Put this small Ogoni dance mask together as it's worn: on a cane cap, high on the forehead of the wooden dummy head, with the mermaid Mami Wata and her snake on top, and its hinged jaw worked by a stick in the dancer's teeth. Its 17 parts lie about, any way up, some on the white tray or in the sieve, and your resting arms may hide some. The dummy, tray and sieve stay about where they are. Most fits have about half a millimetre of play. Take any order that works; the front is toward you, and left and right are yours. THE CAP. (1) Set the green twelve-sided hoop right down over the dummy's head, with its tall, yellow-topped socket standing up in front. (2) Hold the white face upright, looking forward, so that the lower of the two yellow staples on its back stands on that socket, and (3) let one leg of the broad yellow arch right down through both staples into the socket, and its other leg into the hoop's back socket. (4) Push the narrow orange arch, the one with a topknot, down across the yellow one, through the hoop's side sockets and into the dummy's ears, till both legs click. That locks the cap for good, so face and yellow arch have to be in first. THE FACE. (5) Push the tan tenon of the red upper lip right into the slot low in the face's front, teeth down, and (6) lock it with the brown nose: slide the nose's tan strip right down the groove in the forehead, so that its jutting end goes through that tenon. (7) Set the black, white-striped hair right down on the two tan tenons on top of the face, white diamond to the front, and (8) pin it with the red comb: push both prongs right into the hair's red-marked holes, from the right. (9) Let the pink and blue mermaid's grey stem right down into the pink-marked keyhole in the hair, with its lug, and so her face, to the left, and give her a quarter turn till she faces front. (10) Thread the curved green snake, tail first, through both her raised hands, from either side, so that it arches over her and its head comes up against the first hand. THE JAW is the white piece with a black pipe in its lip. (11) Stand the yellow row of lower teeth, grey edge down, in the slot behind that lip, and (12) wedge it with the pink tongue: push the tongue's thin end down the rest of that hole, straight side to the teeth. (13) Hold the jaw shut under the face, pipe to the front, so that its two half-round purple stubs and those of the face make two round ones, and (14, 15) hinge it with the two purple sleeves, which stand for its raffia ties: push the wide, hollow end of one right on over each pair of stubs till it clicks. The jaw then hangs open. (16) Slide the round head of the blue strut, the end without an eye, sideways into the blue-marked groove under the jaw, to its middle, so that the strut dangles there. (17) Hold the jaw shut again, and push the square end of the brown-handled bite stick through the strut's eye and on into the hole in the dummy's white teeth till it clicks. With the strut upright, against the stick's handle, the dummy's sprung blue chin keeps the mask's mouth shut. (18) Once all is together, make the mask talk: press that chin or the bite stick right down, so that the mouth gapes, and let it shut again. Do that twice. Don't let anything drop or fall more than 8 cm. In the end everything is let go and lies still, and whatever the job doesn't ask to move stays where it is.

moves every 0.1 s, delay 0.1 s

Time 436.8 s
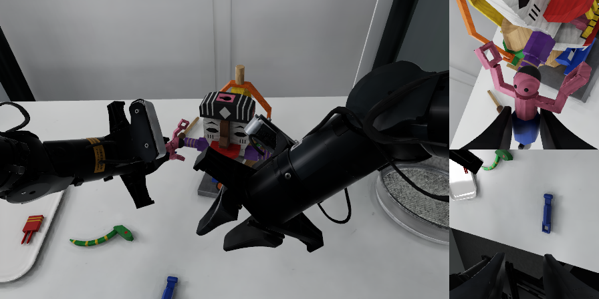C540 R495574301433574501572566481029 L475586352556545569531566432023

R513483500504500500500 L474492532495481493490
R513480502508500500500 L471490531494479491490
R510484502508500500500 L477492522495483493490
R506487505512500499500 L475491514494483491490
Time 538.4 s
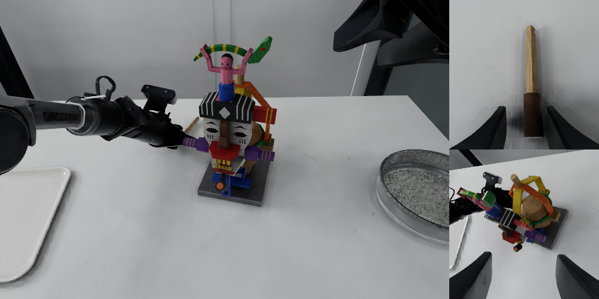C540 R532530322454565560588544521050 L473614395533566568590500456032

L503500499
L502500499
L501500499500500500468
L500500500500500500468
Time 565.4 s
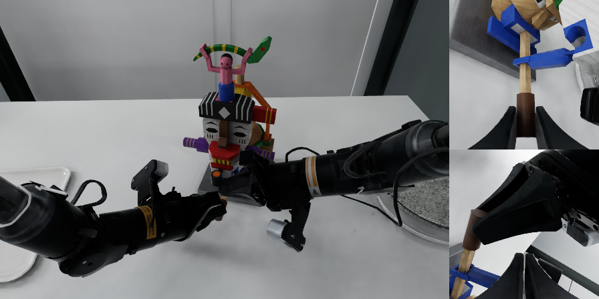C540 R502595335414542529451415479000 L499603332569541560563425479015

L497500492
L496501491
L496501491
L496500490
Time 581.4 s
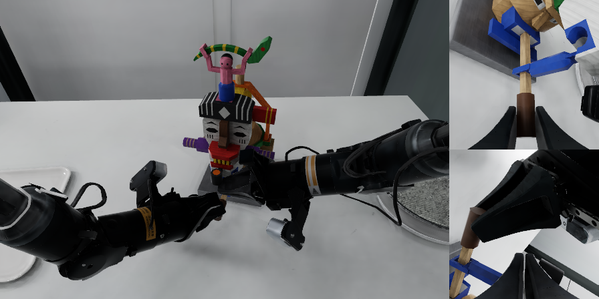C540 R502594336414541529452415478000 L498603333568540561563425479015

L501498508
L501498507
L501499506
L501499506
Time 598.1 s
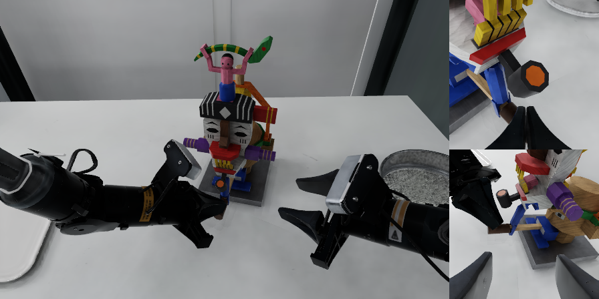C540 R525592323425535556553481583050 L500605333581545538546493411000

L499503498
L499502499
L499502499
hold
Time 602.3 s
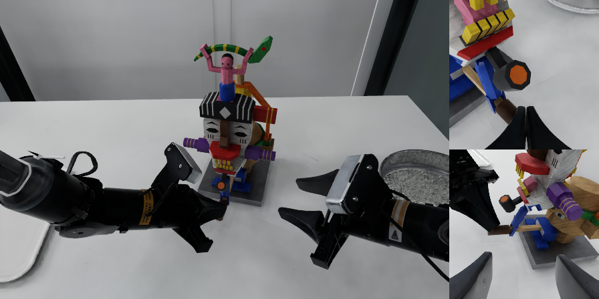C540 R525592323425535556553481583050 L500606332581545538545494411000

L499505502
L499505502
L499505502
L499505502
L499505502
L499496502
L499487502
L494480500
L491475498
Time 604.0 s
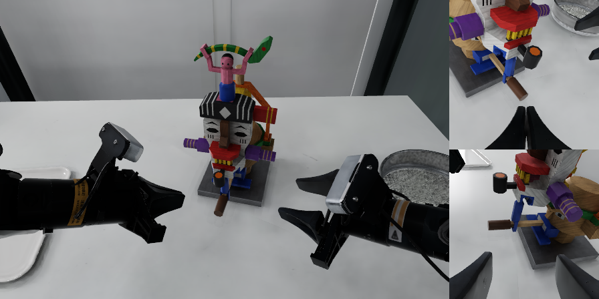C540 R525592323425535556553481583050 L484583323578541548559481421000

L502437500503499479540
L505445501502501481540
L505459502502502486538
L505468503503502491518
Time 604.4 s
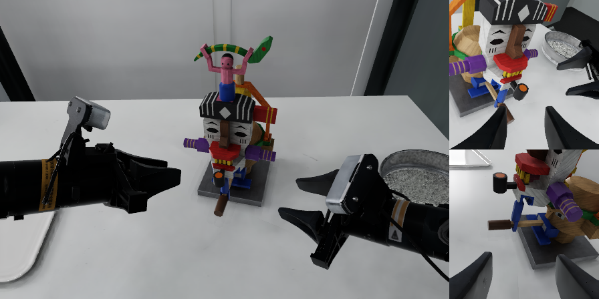C540 R525592323425535556553481583050 L483571323582529549557470423044

L504475503505502494506
L503477503505501495500
L503477503505501495500
L503477503505501495500
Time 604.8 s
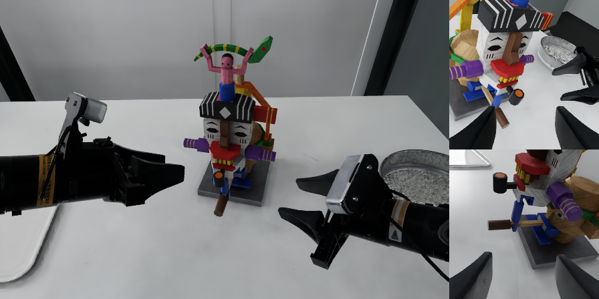C540 R525592323425535556553481583050 L484570323583528549556469423050

L503481502504501496500
L502488501503501497500
L500494501
L500498501
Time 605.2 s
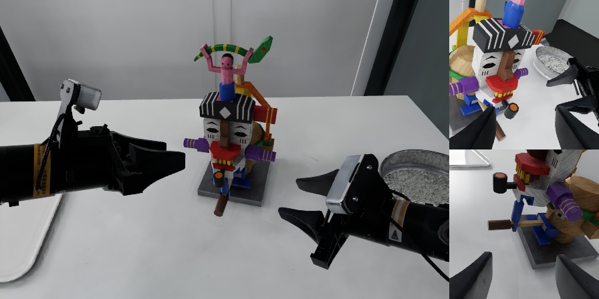C540 R525592323425535556553481583050 L484566323584524549554470421050

hold
hold
hold
hold
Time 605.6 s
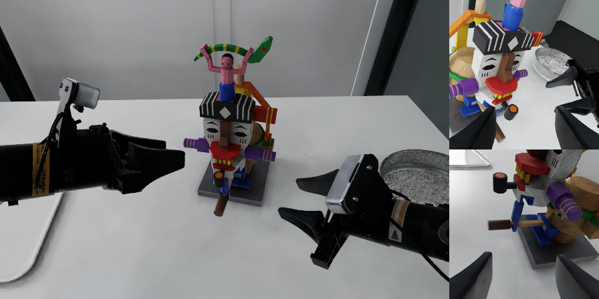C540 R525592323425535556553481583050 L484565323584523549554470421050

hold
hold
hold
hold
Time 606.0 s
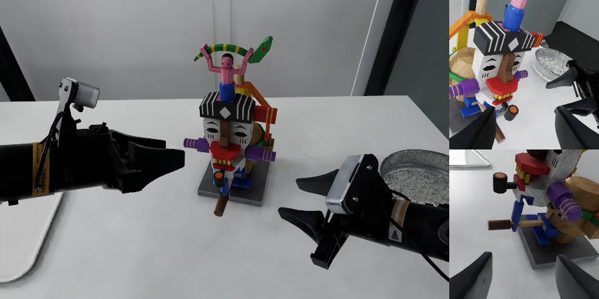C540 R525592323425535556553481583050 L484565324584523549554470421050

hold
hold
hold
hold
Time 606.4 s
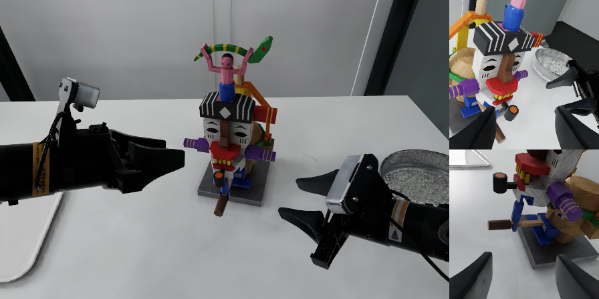C540 R525592323425535556553481583050 L484565324584523549554470421050

done
